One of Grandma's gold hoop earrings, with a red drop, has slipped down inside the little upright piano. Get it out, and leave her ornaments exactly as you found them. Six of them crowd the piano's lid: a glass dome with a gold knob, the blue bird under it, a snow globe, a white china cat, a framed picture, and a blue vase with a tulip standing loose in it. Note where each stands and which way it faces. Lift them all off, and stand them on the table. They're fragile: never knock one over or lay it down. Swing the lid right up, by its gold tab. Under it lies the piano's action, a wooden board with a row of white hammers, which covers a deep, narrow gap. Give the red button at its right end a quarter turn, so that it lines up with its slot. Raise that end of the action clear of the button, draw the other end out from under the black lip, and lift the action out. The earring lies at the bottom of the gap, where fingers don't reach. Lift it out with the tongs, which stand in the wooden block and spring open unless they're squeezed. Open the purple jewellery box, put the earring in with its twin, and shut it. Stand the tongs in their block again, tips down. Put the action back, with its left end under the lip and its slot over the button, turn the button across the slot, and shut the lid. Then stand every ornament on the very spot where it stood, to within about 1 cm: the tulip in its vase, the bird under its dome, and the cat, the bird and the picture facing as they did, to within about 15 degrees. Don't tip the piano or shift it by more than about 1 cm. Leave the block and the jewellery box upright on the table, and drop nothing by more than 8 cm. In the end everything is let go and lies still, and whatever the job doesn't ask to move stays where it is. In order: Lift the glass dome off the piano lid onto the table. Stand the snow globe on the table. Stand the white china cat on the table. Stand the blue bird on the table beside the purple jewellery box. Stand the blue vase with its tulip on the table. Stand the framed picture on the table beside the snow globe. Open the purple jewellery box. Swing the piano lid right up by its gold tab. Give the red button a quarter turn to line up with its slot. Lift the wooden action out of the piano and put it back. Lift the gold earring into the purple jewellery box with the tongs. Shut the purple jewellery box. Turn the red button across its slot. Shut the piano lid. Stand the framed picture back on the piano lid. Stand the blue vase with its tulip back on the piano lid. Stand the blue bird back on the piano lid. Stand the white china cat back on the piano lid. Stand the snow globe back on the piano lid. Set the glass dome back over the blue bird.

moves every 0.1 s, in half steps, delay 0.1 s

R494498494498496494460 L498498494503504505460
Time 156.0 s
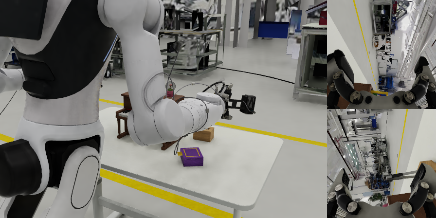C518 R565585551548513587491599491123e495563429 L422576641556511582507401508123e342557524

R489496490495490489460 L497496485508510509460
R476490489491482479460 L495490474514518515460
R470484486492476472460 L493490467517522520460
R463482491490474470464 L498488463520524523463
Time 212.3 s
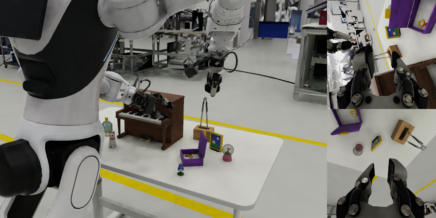C518 R547580552494599510501490599026e546476479 L508593537592539497461592491034e374557558

R496484500498490494500 L454494525496492498500
R492484503498490494500e476466518 L454496525494492499500
R492480503497486492500e467456526 L444488531493488497500
R492476503498484489500 L432492539493488497500
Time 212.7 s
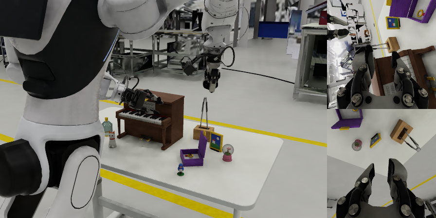C518 R545576553499600508491492599026e541468483 L496591544593536502465592483034e361554559

R497484502497490492500 L453496523494492499500
R494484502498490494500e468468521 L453496523496492500500
R492480503497488492500e461460525 L443488530493490497500
R495476503497486488500 L433492541493488497500
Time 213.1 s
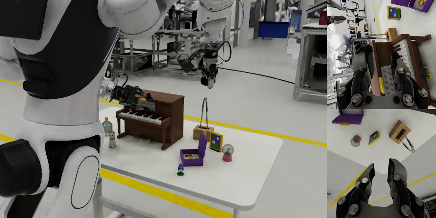C518 R544572554504600508482493598026e536462486 L486588550594534507468592477034e351550559

R495486503497490492500 L454498525496492498500
R494484502498490494500 L454496525496492498500
R492480503497488492500e460468519 L447490529493492497500
R489478505498486494500e453464523 L441494534494492499500
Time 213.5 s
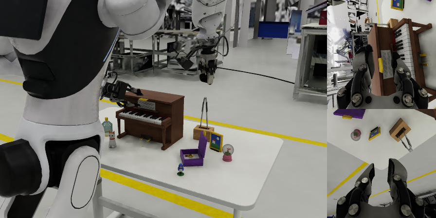C518 R542569554509599507474496596026e531458488 L476586556594531512473592471034e342544559

R497484502497488492500 L454496525497492499500
R498486501497492492500 L464498521497494499500
R496488500498492494500 L473498520496494498500
R496488500500492496500e472482511 L474500519
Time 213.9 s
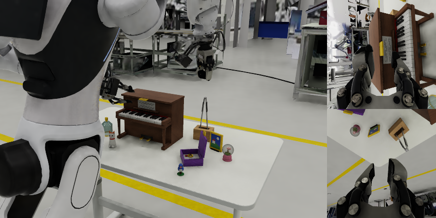C518 R541565555513599506467498594026e525453491 L468585562594530516477592467034e335538559

R494490502499494498500e468482513 L480500513498496501500
R502492499497496495500 L483500511498496501500
R500494500 L487498509
R500494500501496497500 L487500509497498499500
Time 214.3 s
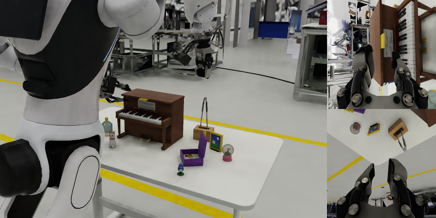C518 R540564556515599506463500593026e520450493 L465584565594530519478591465034e333535559

R498494501501496497500 L495502508
R497492502500496496500e475488509 L503506508
R497494502e474488512 L506506506
L504502502
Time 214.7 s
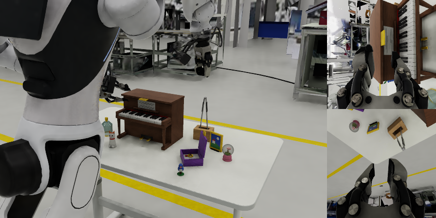C518 R540562556516598507461500592026e518449493 L464584567594530519479591464034e332535559

hold
hold
hold
R501500497498498501500 L514506503
L530512507
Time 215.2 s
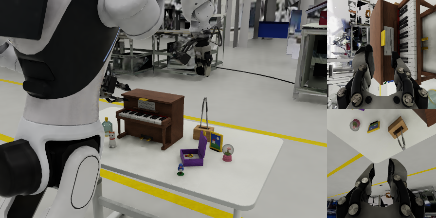C518 R540562556517598506460501592026e517448494 L465585567594530519478591464034e333536560

L553516511500498500500
L565520513
L546510508
Re487496506 L532508505
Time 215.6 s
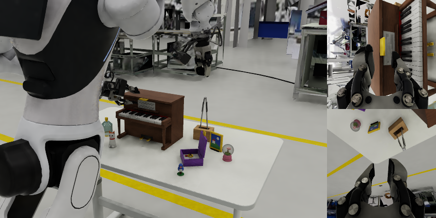C518 R540562556517598506460501592026e517448494 L475588569593530520478591464034e341543560

Re485496507 L530512507
L529510505
L521506503
L510490501497500502500
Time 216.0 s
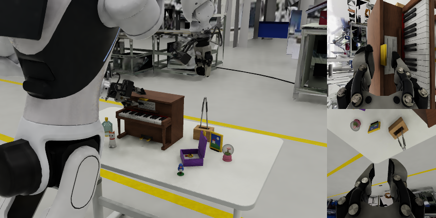C518 R540562556517598506460501591026e515448495 L480590571593530520479591464034e346546560

L503474501493500504500
L505446508487500506500
L506432517484500508500
L509440518492498503500
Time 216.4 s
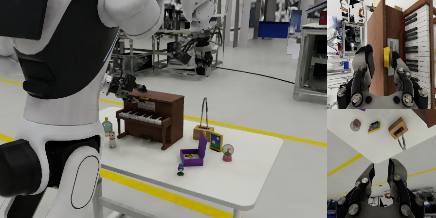C518 R540562556517598506460501591026e515448495 L481586570591537516473586456034e346545562

L515438526494498502500
L518432536487498506500
L516440532494498502500
L520440542494496502500
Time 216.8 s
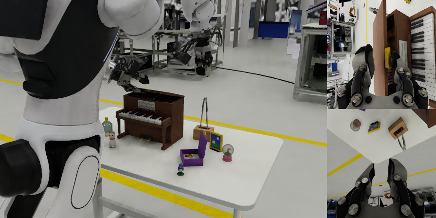C518 R540562556517598506460501591026e515448495 L483576573589544511468579448034e348543566

L523442547485496507500
L522450541492496503500
Re491498504 L524454549494496502500
Re489498505 L528460554487498509500
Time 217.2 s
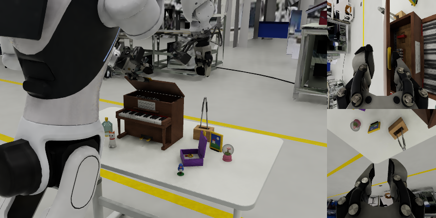C518 R540562556516598506460501591026e515448495 L487567579587549508465573442034e353541570

L523464547493498504500
L526464555495496503500
L529472560487496509500
L524474551491496504500
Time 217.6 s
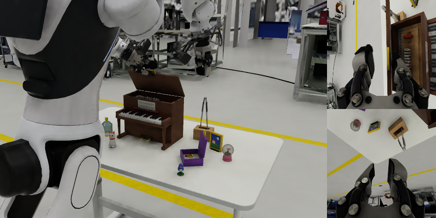C518 R540562556517598506460501591026e514447495 L491563585584553503461566436034e360540574

L523482550495496503500
L524488551490498507500
R493504504500498500500 L525490553490496507500
R488508508500494500500 L524494551492496505500
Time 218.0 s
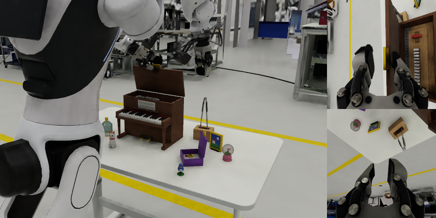C518 R540562556517598506460501591026e514448496 L496560595582558498457558430034e369537578

R474520515497488499500 L520498546492496505500e532464527
R463528519497484499500 L519502545492496505500e528458529
R450534525497478499500 L513504535496498505500
R448536526496476498500 L508504528498498504500
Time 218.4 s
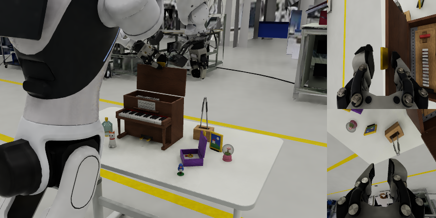C518 R535566559517598507452502588026e512449499 L501559602580560495456551426034e375532583

R444538527494476499500 L494496516
R443538530494476499500 L481486508e481472515
R441538531494476499500 L459472507499498503500e459462517
R440536529496476500500 L445464507498498504500
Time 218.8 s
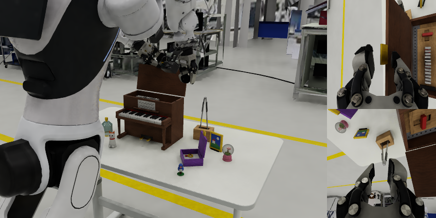C518 R524572565517598506438506578026e508454506 L499557605579561494457549425034e374529584

R445532526497478499500 L434470505493490507500
R449528524497480499500 L427478502488484510500
R460522519497484499500e498522518 L441488500488486508500
R461520518497484499500e501524516 L441506498487486509500e447476496
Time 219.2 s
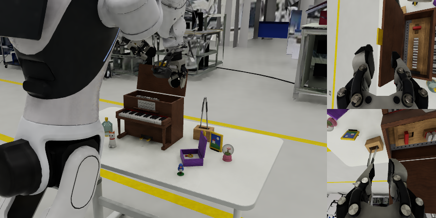C518 R515578570517598507427508568026e504458512 L487551605576564496460542418034e364524585

R457520518497484499500 L432522491483482511500e442478492
R457518518497486499500 L434526493486484511500
R462518515497486499500 L437534488484484513500
R467518515497486499500e504524514 L437540488482482512500
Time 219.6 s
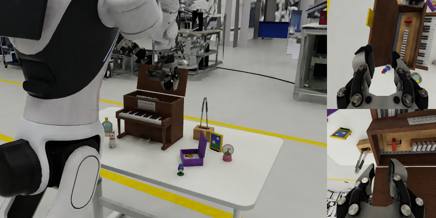C518 R507581574517598507421509560026e502462516 L475554604573569496468529410034e354520584

R468516513497488499500e509524511 L442540488483484511500
R475516509498492504500 L447542489486484511500
R487514506 L456538488487486509500
R492512503498496501500 L462534486488490508500
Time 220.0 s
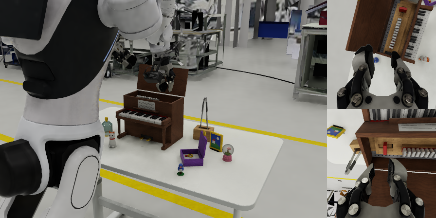C518 R503584576517598507416510554026e503466518 L465561602568573497477517404034e346519581

R494510502 L467530490490492507500
R496510500e516514502 L474524493493494507500
R497508499e519514500 L482518495496496505500
R496506500 L487514494497496502500
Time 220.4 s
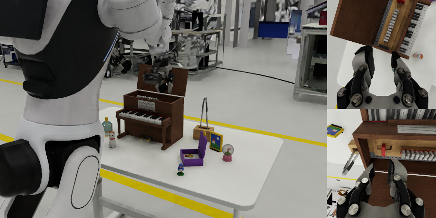C518 R502585576517598506416511552026e503468518 L459566600566575496482510402034e342518579

R498506501500498500500 L487514494495496503500
R500506500 L484514494495496503500
R500508500 L485514495498496504500
R500508500 L485516495498496504500
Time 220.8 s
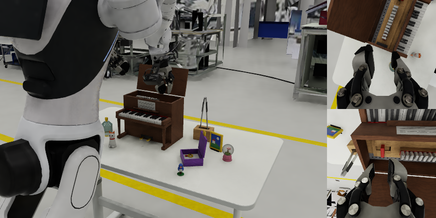C518 R502586577517598507415511552026e504469518 L458568599565576496484508402034e341518578

R500508500e512510500 L487514494495498503500
R500504500e512508500 L490510495
L493506500
L494506499
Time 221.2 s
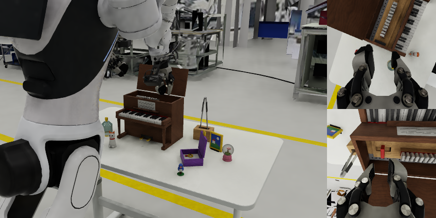C518 R502587577517598507415511552026e506470519 L456569599564576495486505401034e340518578

L496506500
L496506500
L497504499
L497504499
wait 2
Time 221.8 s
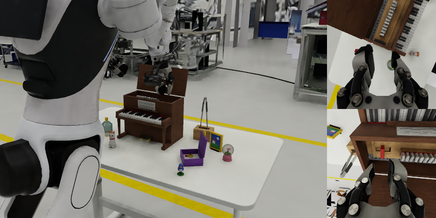C518 R502587577517598507415511552026e506470518 L455570599564577495486505401034e340518577

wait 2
R500504500503500505500
R502508499508498512500
R504516495511498521500
R507522493516498528500
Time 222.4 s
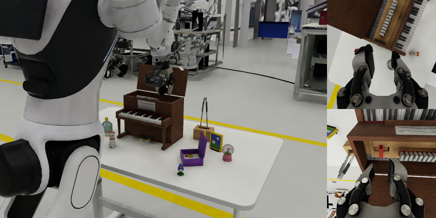C518 R502588577511599511414503551026e510470517 L455570599564577495486505401034e340518577

R509530492515498526500
R509536492510500522500
R503540498504500514500
R502540503
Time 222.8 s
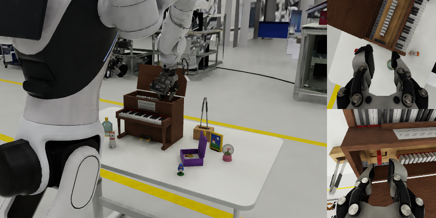C518 R502594577494598521414484549026e519474513 L455570599564577495486505401034e340518577

R499530506
R497520502
R498510501
R500506500
